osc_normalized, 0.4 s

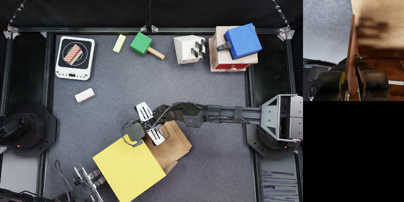R -1 61 67, -26 61 -75, -87 -48 -8, 3. L -136 142 72, 51 -76 -41, 83 56 -1, 0. Camera -3 -1 857, 14 0 -99, 0 -100 0

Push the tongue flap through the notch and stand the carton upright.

[-0.005, -0.004, -0.004, 0.000, 0.000, 0.000, 1.00, 0.019, -0.029, -0.007, -0.001, 0.002, 0.003, 1.00]
